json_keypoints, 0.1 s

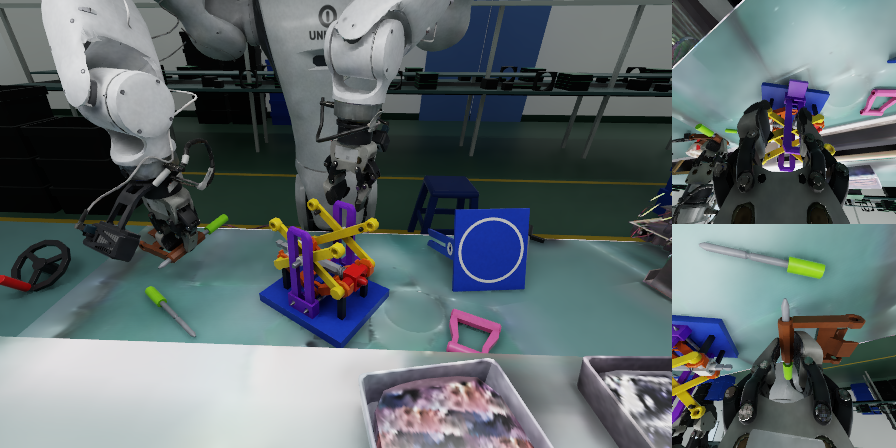R 375 -244 91, -14 3 -99, -46 -89 4, 18. L 314 41 145, -1 -6 -100, 49 87 -6, 35. Camera 844 18 394, -87 0 -49, 0 100 0
{"right": {"points": [392.3, -247.7, 209.3, 384.0, -226.9, 89.9, 366.6, -260.8, 91.3]}, "left": {"points": [315.1, 48.9, 264.9, 327.1, 65.1, 143.5, 300.1, 17.6, 146.8]}}

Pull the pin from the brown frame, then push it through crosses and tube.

{"right": {"points": [404.8, -243.0, 217.8, 389.1, -229.5, 99.1, 381.7, -248.1, 99.7]}, "left": {"points": [318.1, 33.3, 296.7, 328.7, 44.7, 174.9, 305.3, -1.8, 179.7]}}
